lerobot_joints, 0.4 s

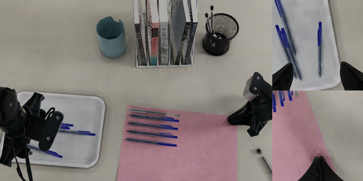R joints -18 119 -54 49 62 -110, 288 -241 14, -5 69 -72, 80 -40 -44, 0. L joints -11 80 -44 -2 57 101, 211 254 106, 0 -1 -100, -95 32 0, 63. Camera 3 -4 853, 40 2 -92, 1 -100 -2
{"right_j1.pos": -18.2, "right_j2.pos": 119.2, "right_j3.pos": -53.6, "right_j4.pos": 49.2, "right_j5.pos": 61.7, "right_j6.pos": -109.9, "right_grip.pos": 0, "left_j1.pos": -10.8, "left_j2.pos": 80.3, "left_j3.pos": -43.5, "left_j4.pos": -2.4, "left_j5.pos": 57.5, "left_j6.pos": 100.8, "left_grip.pos": 63}

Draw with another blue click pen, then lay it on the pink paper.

{"right_j1.pos": -18.0, "right_j2.pos": 119.4, "right_j3.pos": -53.4, "right_j4.pos": 48.7, "right_j5.pos": 60.5, "right_j6.pos": -109.8, "right_grip.pos": 0, "left_j1.pos": -7.3, "left_j2.pos": 78.4, "left_j3.pos": -42.7, "left_j4.pos": -1.6, "left_j5.pos": 58.5, "left_j6.pos": 103.6, "left_grip.pos": 63}
